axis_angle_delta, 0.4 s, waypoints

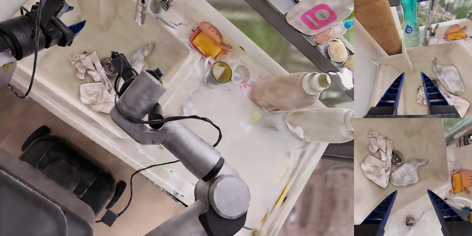R 417 -32 70, 36 14 -92, 91 -28 31, 83. L 440 230 110, 82 -9 -56, -14 -99 -4, 46. Camera 245 -72 848, 18 -16 -97, 58 -78 24

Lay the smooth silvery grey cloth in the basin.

done
